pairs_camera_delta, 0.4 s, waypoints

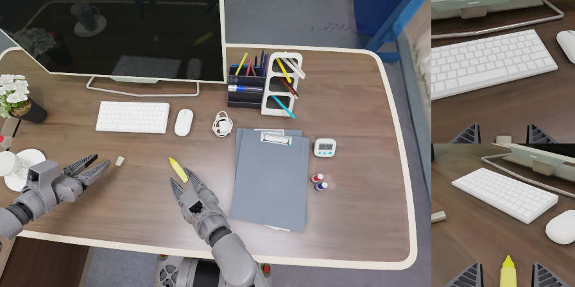R -112 104 699, -49 -47 73, 78 -60 14, 44. L -380 57 728, 33 -43 84, 92 33 -19, 44. Base. Camera 787, -8 -32 -94

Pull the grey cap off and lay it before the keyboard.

R: position x=+4 y=+4 z=-1 rotation rx=+0.3 ry=-0.1 rz=+0.1 grip=+2 | L: position x=+0 y=+5 z=-2 rotation rx=+0.3 ry=-0.1 rz=+0.2 grip=+2 | base forward=+0 left=+0 turn_left=+0.0
